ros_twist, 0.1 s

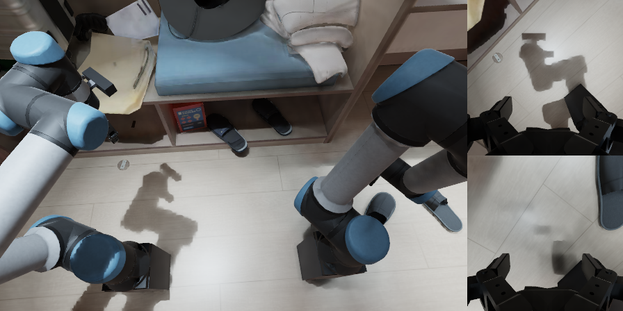R 284 -489 183, -10 14 -98, -81 -59 0, 85. L 326 342 542, 0 -2 -100, -68 -73 1, 85. Camera -108 -2 1175, 46 -2 -89, -6 -100 -1

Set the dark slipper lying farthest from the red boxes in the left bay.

right_twist: {linear: {x: -0.002, y: -0.035, z: -0.023}, angular: {x: 0.00, y: -0.02, z: 0.03}}
right_gripper: {position: 0.085}
left_twist: {linear: {x: 0.000, y: 0.000, z: 0.000}, angular: {x: 0.00, y: 0.00, z: 0.00}}
left_gripper: {position: 0.085}
